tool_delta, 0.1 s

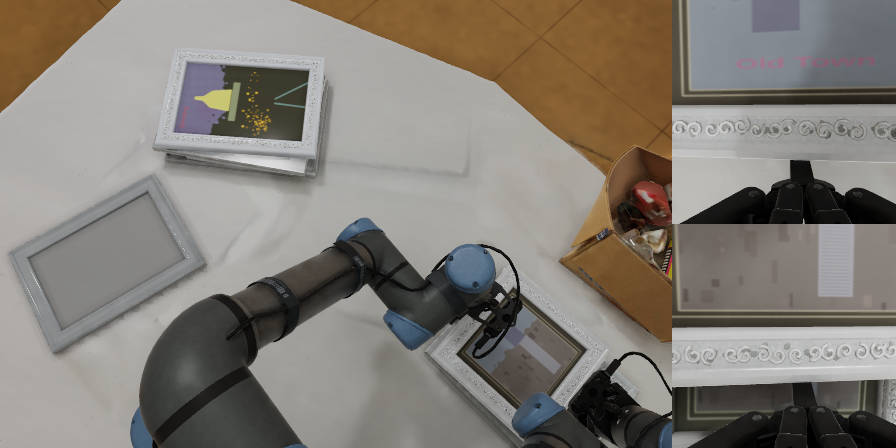R 478 1078 -14, -3 98 21, 68 -13 72, 1. L 272 1078 182, 22 98 -2, -69 13 -71, 1. Camera 1148, 0 95 31, 100 0 0

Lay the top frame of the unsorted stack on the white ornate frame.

R488500499499501502499 L520499504500501502499
